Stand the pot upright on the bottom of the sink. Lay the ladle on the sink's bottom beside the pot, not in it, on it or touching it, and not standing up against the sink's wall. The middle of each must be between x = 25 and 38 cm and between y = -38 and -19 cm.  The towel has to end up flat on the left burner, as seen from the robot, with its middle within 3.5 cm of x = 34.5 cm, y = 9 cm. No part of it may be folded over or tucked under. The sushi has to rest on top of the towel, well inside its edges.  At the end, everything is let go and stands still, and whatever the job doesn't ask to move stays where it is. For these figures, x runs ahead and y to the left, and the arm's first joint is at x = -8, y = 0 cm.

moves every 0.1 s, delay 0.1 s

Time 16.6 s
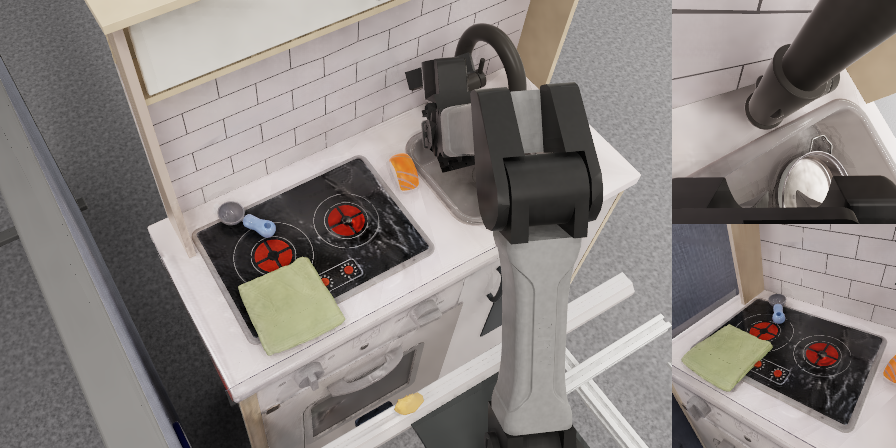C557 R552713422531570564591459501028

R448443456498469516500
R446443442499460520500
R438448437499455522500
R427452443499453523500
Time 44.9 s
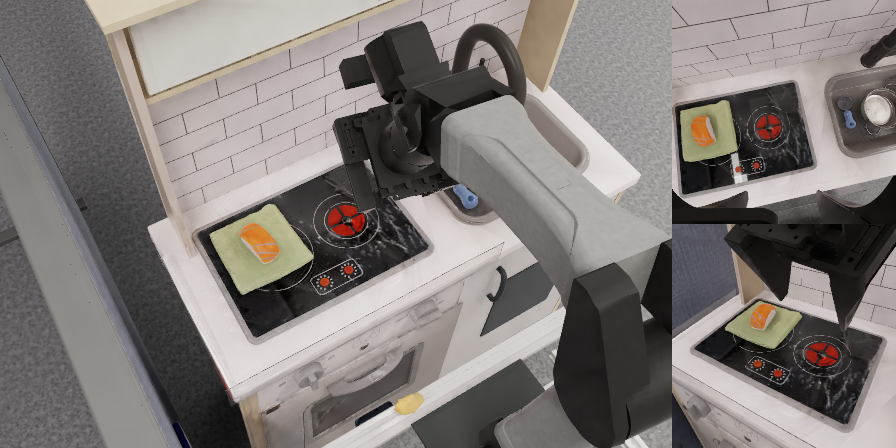C557 R517672371484587547594500533071

hold
hold
hold
hold
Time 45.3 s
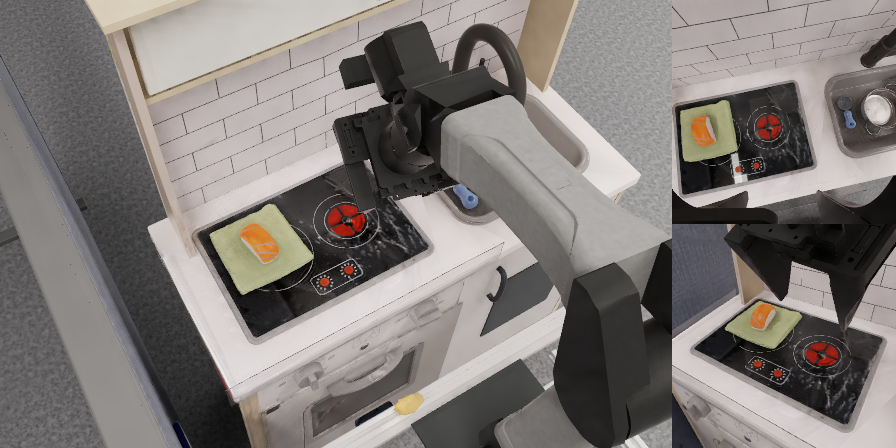C557 R517672371484587547594500533071

hold
hold
hold
hold
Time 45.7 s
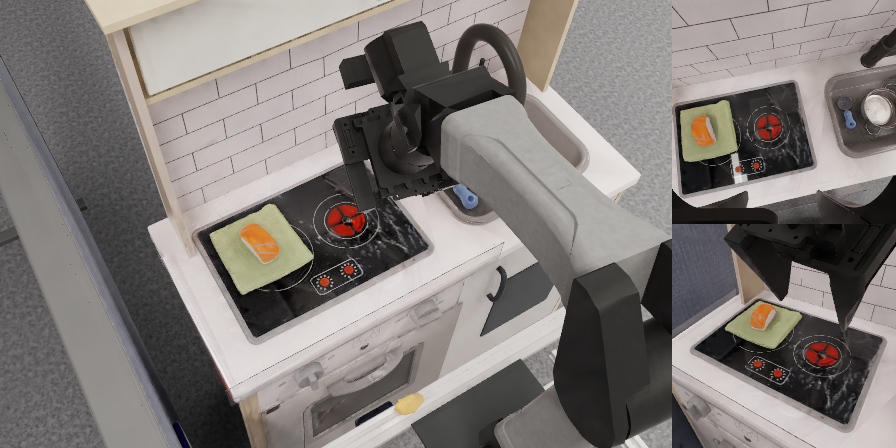C557 R517672371484587547594500533071

done
